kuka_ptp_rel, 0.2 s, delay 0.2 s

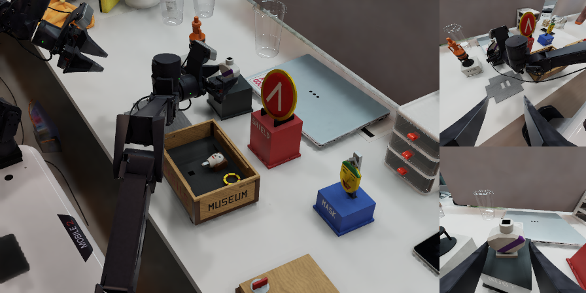R joints 52 161 134 20 47 3, 528 181 108, 99 9 -11, 10 -100 2, 65. L joints 21 41 39 -40 43 32, 247 268 200, 73 -43 -53, -51 -86 0, 59. Camera -118 -784 890, 41 63 -66, 84 -55 0

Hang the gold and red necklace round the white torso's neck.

R: PTP_REL {A1 0.25, A2 -7.56, A3 -8.52, A4 -6.59, A5 -3.00, A6 2.35}
R: GRIP(66.0)
L: GRIP(59.6)
